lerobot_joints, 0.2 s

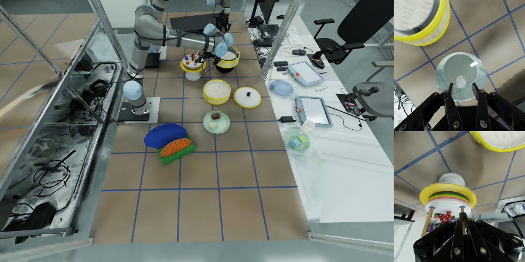R joints 102 -63 80 -68 -67 24, 431 -40 196, -66 26 -71, -36 -93 0, 8. L joints -79 -116 -82 -72 90 -229, 673 375 179, 0 0 -100, -87 49 0, 54. Camera 424 -1125 998, 0 49 -87, 100 -1 -1
{"right_j1.pos": 101.8, "right_j2.pos": -62.9, "right_j3.pos": 79.8, "right_j4.pos": -67.6, "right_j5.pos": -67.4, "right_j6.pos": 24.4, "right_grip.pos": 9, "left_j1.pos": -78.8, "left_j2.pos": -116.2, "left_j3.pos": -81.8, "left_j4.pos": -71.8, "left_j5.pos": 90.2, "left_j6.pos": -229.0, "left_grip.pos": 62}

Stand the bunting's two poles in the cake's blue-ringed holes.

{"right_j1.pos": 101.8, "right_j2.pos": -62.9, "right_j3.pos": 79.8, "right_j4.pos": -67.6, "right_j5.pos": -67.4, "right_j6.pos": 24.4, "right_grip.pos": 36, "left_j1.pos": -78.8, "left_j2.pos": -116.2, "left_j3.pos": -81.8, "left_j4.pos": -71.8, "left_j5.pos": 90.2, "left_j6.pos": -229.0, "left_grip.pos": 61}
